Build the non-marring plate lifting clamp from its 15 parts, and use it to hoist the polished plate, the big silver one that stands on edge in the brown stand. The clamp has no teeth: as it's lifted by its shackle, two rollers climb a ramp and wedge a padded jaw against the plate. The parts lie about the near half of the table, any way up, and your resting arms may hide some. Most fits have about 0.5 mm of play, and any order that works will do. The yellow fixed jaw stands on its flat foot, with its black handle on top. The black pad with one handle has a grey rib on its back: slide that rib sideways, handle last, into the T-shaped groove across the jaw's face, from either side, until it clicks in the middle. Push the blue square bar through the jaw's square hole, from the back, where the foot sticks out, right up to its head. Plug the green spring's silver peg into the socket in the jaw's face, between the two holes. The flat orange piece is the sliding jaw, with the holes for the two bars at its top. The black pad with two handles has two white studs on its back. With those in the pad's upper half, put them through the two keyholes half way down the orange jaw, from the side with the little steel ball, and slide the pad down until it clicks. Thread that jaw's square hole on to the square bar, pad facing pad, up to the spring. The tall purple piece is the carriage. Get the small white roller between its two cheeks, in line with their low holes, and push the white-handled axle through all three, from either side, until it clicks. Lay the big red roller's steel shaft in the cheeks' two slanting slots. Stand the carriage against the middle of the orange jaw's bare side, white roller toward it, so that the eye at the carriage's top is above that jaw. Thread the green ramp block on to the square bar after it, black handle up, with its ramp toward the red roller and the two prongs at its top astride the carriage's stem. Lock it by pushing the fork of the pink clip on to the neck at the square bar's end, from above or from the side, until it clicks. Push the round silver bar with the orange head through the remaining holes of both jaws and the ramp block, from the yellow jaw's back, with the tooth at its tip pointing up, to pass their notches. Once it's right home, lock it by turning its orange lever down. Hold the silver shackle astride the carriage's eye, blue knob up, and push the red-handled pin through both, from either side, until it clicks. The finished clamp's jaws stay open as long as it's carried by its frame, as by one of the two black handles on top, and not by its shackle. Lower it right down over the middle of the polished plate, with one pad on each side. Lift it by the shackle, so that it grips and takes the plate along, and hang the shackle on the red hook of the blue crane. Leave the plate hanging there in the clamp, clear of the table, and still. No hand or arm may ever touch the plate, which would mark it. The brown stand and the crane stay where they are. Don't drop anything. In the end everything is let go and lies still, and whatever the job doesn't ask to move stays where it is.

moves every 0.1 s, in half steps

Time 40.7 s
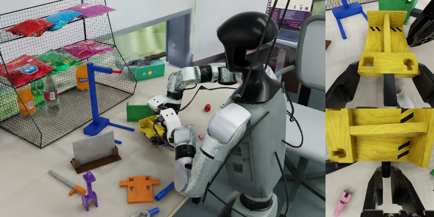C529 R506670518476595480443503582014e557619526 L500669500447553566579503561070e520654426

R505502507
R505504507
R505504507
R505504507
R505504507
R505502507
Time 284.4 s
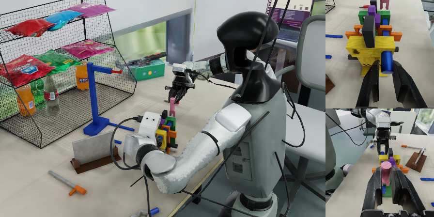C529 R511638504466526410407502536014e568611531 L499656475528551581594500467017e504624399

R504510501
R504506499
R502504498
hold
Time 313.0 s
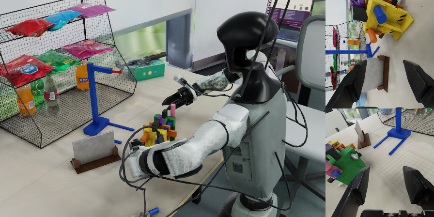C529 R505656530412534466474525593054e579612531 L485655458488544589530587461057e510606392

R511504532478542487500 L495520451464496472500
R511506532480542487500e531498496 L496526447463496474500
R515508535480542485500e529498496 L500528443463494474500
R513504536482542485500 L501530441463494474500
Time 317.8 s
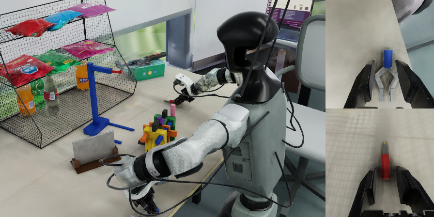C529 R515676575435568534550504586031e571622529 L494674421526594524559504419033e510606392

R487506504 L508508499
R495504503 L508506499
R498506498 L508506499
R499506496 L508506499498500498468
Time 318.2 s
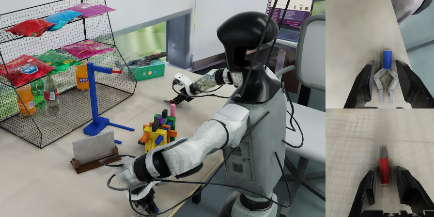C529 R514676576435567535550504586031e569623529 L495674421526594524559504419025e510606392

R499504496 L504504501500500498468
R499504496 L504502501500500500482
R499506494 L502502500500500500488
R499504496 L504502501500500500488
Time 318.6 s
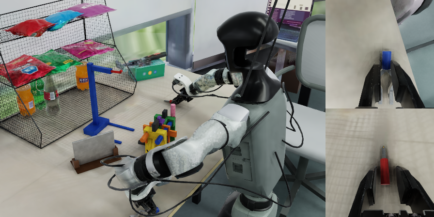C529 R514676576435567535550503587031e569623529 L495675421526594524559504419013e510606392

R499504496 L502502500500500498488
R501504496498500500469
R501504496498500500469
R499504496498498500483
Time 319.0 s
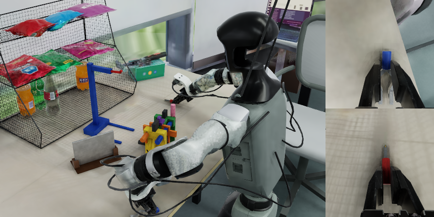C529 R514676576435567535550503586013e569623529 L495675421527593524559504419013e510606392

R501504496498498500488
R501504496498498500488
R501504496500500500488
R500504498
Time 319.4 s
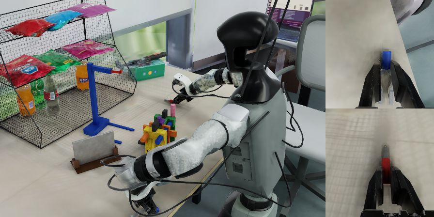C529 R514676576435567535550503587012e569623529 L495675421527593524559504419013e510606392

hold
hold
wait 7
R502502498498500500509 L502502500500500500509
hold
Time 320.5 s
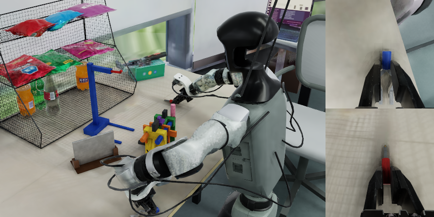C529 R514676576435567535550503587012e569623529 L495675421527593524559504419013e510606392

hold
hold
hold
R502502500498500500514 L502502500500500500514
R502502500498500500508 L502502500500498500508
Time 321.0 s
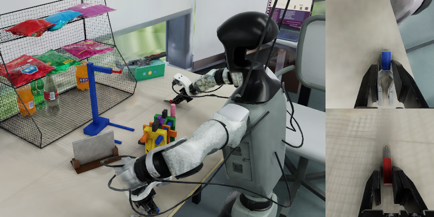C529 R514676575434567533548504587020e569623529 L496675421527593524559504419021e510607392

R504504503
R507504505
R506504503 L498498500
R506504503
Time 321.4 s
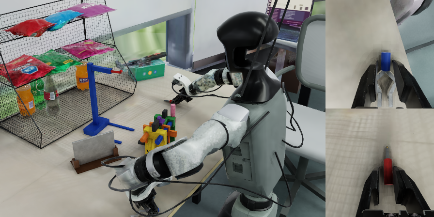C529 R513676575434567533548505587021e569623529 L496675421527593524559504419022e510606392

R506504503
R506502503
R506502503
R506504503
R506502503
R506502503
R506504503
R507502505
R505502505
R506504503
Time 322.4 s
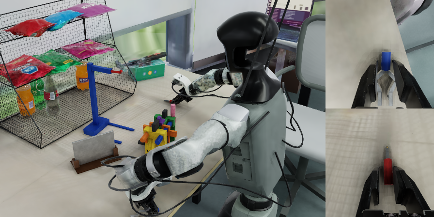C529 R513676575434567533549505587021e569623529 L496675421526594524559504419022e510606392

R506502503
R506502503
R506500503 L500502500
R507500505500502498495 L500502500500502500495
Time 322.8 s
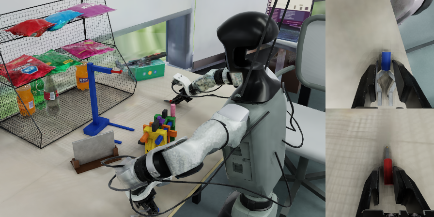C529 R513676575434567534549504587020e569623529 L496675421526594524559504419021e510606392

R508500503500502498495 L500502500500502500495
R505500505
R506500503
R505500505
